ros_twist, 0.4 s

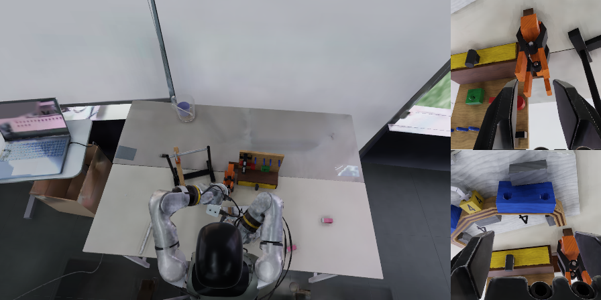R 219 -48 79, 48 -13 -87, 29 96 1, 68. L 312 5 150, 48 -16 -86, 33 94 1, 28. Camera -90 -17 1136, 51 2 -86, 4 -100 0

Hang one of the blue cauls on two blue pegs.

right_twist: {linear: {x: 0.000, y: 0.001, z: 0.000}, angular: {x: 0.00, y: 0.00, z: -0.01}}
right_gripper: {position: 0.068}
left_twist: {linear: {x: 0.000, y: 0.000, z: 0.000}, angular: {x: 0.00, y: 0.00, z: 0.00}}
left_gripper: {position: 0.028}
